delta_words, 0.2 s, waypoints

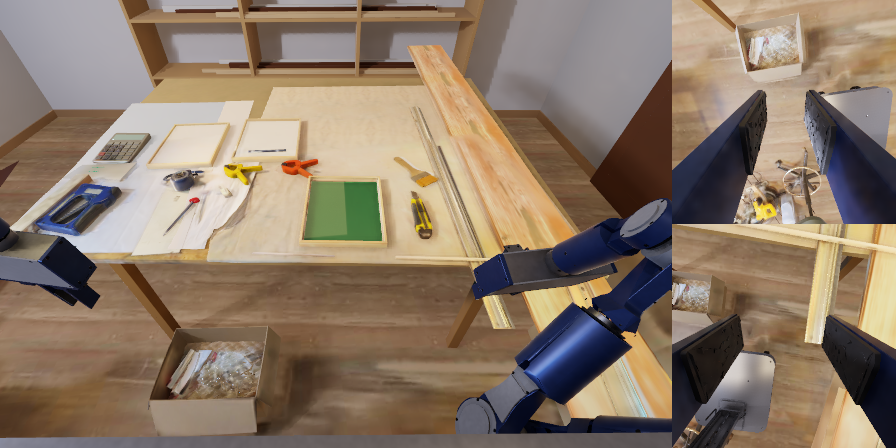R 288 502 333, -4 93 37, 99 0 13, 60. L -470 502 320, 1 99 10, 99 0 -15, 28. Base. Head 0 46. Camera 640, -1 70 71, 100 1 0

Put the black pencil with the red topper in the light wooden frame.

R left 1 down 1 away 1 tipaway 0 close 1 L left 1 up 1 away 1 tipaway 1 open 1 B520501496
